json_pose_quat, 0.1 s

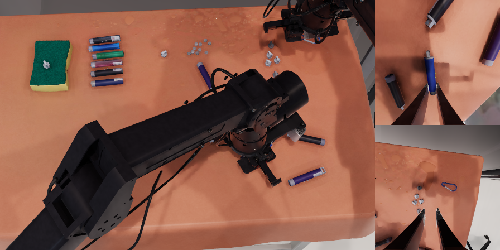R 495 -243 78, 23 3 -97, 12 -99 0, 18. L 284 -125 12, 3 -6 -100, -90 -44 0, 13. Camera -31 -9 850, 42 -2 -91, -4 -100 0
{"right": {"position": [0.495, -0.243, 0.078], "rotation": [0.006, -0.991, -0.059, -0.118], "gripper": 0.018}, "left": {"position": [0.284, -0.125, 0.012], "rotation": [0.019, 0.849, -0.528, 0.031], "gripper": 0.013}}

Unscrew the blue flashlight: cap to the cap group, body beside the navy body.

{"right": {"position": [0.484, -0.228, 0.083], "rotation": [0.049, -0.992, 0.012, -0.119], "gripper": 0.017}, "left": {"position": [0.288, -0.124, 0.018], "rotation": [0.019, 0.848, -0.529, 0.035], "gripper": 0.000}}
